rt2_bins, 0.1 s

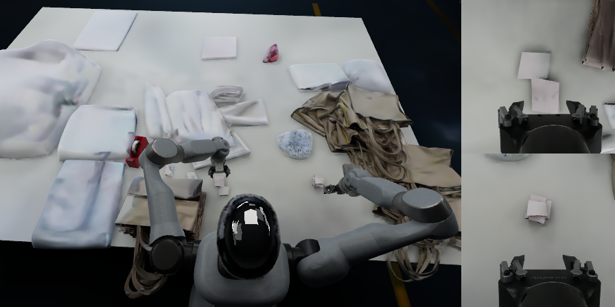R 413 -483 142, 25 -1 -97, 0 -100 1, 68. L 523 107 56, 0 0 -100, -12 99 0, 76. Camera -155 41 1343, 55 1 -84, 3 -100 2

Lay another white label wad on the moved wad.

0 128 128 128 128 128 128 82 128 128 127 128 128 128 67
